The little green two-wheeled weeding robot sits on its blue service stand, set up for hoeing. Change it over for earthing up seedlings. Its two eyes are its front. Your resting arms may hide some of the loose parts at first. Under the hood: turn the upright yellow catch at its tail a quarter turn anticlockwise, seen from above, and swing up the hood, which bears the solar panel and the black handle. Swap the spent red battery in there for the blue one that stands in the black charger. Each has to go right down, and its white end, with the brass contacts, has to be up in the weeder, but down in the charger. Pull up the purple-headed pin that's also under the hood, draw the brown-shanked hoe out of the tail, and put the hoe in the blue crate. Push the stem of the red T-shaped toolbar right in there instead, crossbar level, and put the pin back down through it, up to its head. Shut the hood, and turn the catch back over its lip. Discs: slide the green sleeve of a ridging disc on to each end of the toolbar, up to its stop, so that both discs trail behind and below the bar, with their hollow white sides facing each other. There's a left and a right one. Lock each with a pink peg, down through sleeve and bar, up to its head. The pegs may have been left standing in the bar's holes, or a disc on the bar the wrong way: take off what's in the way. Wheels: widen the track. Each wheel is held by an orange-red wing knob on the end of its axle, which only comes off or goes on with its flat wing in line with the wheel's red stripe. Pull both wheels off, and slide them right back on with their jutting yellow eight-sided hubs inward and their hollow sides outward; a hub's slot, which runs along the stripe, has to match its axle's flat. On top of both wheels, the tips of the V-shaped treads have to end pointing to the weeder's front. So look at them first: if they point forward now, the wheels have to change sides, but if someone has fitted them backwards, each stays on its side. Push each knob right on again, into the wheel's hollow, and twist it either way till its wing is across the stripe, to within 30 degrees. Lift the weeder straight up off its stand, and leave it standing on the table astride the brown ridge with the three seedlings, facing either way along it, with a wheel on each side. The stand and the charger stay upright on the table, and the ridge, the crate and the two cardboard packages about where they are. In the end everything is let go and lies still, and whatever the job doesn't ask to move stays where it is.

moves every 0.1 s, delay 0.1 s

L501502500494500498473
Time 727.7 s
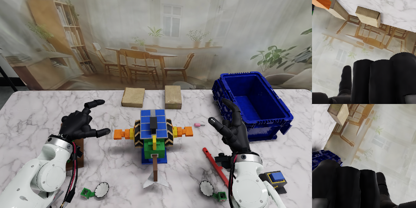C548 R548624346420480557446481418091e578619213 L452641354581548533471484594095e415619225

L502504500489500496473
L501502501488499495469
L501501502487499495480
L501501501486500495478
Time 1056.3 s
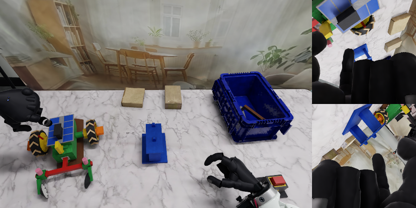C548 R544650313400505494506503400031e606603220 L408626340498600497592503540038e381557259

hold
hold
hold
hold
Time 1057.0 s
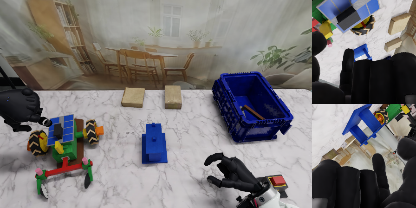C548 R544650313400505494506503400031e606603220 L408626340498600497592503540038e381557259

done
